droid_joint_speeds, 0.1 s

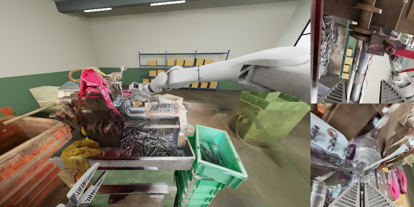R joints 60 -26 -109 -99 55 -21 8, 657 220 98, 49 71 -50, 70 1 71, 4. L joints 128 8 -27 -124 -112 38 -42, 269 276 -83, 96 -28 7, -1 22 97, 58. Base. Camera 57 24 359, 89 1 -45, 1 -100 0

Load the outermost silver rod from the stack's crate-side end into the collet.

[-0.21, -0.11, -0.02, 0.20, -0.20, 0.51, 0.11, 1.00, 0.00, 0.00, 0.00, 0.00, 0.00, 0.00, 0.00, 0.50, 0.000, 0.000, 0.00]
